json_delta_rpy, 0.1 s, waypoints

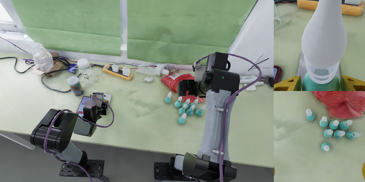R 276 -272 323, 48 2 -88, 0 -100 -2, 93. L 358 182 71, 91 -8 -41, -9 -100 -1, 38. Camera -114 -37 871, 57 1 -82, 3 -100 1

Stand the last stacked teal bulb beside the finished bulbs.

{"right": {"position": {"x": 0.0, "y": 0.1, "z": 0.0}}, "left": {"position": {"x": -10.4, "y": -69.9, "z": 5.4}, "rotation": {"roll": -0.5, "pitch": -0.5, "yaw": -4.1}, "grip": 0.38}}
